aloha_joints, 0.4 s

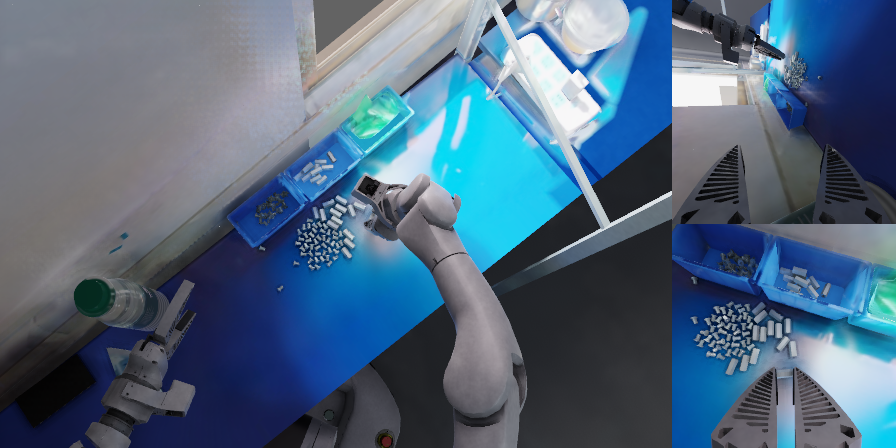R joints 49 -14 -124 -65 66 -36 43, 592 -9 36, 5 25 -97, 99 -15 1, 24. L joints 150 78 -2 -165 43 71 35, 281 255 150, 93 0 -37, -37 2 -93, 119. Camera 271 -54 1393, 20 8 -98, 38 -93 0
[2.610, 1.360, -0.035, -2.888, 0.753, 1.247, 0.603, 0.99, 0.847, -0.239, -2.171, -1.132, 1.151, -0.626, 0.753, 0.20]

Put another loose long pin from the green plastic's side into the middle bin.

[2.610, 1.360, -0.035, -2.888, 0.753, 1.247, 0.603, 0.99, 0.870, -0.290, -1.982, -1.154, 1.297, -0.754, 0.599, 0.15]
